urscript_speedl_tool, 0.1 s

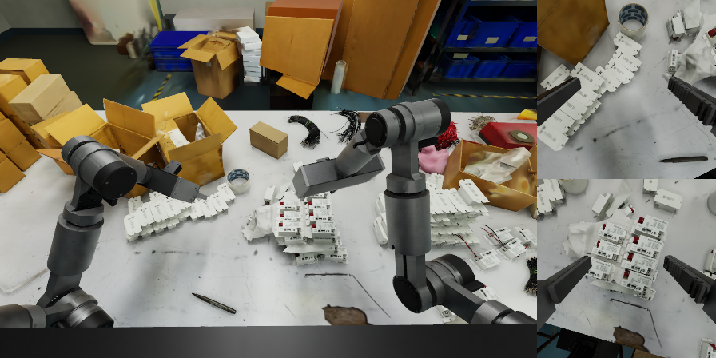R 121 499 396, -10 92 37, 96 0 28, 76. L -214 523 427, 21 86 46, 91 0 -41, 92. Base. Head 0 48. Camera 716, 0 74 67, 100 0 0

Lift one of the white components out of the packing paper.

speedl(in_tool([-0.041, -0.069, 0.017, -0.04, 0.00, 0.14]), a=5) # right
rq_move(46) # right
speedl(in_tool([0.000, 0.000, 0.000, 0.00, 0.00, 0.00]), a=5) # left
rq_move(0) # left
set_base([0.000, 0.000, 0.00])
set_head([0.00, 0.00])
